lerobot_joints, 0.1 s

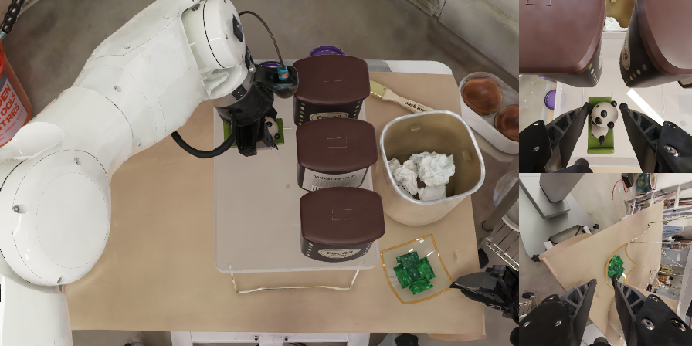R joints 74 -7 -120 -104 -44 -30 -12, 313 -290 44, 31 61 -72, 34 64 69, 23. L joints -24 -89 60 -58 -90 13 -53, 523 -5 167, 0 -34 -94, -100 -1 0, 51. Camera 84 19 1054, 39 -1 -92, -3 -100 0
{"right_j1.pos": 74.3, "right_j2.pos": -7.0, "right_j3.pos": -120.3, "right_j4.pos": -103.9, "right_j5.pos": -44.2, "right_j6.pos": -30.1, "right_j7.pos": -12.3, "right_grip.pos": 27, "left_j1.pos": -23.5, "left_j2.pos": -88.7, "left_j3.pos": 60.5, "left_j4.pos": -58.5, "left_j5.pos": -89.6, "left_j6.pos": 13.4, "left_j7.pos": -53.2, "left_grip.pos": 60}

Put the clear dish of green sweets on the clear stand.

{"right_j1.pos": 74.3, "right_j2.pos": -1.8, "right_j3.pos": -117.6, "right_j4.pos": -103.1, "right_j5.pos": -45.8, "right_j6.pos": -31.3, "right_j7.pos": -8.0, "right_grip.pos": 26, "left_j1.pos": -24.6, "left_j2.pos": -88.6, "left_j3.pos": 60.3, "left_j4.pos": -58.8, "left_j5.pos": -89.7, "left_j6.pos": 13.8, "left_j7.pos": -53.9, "left_grip.pos": 61}
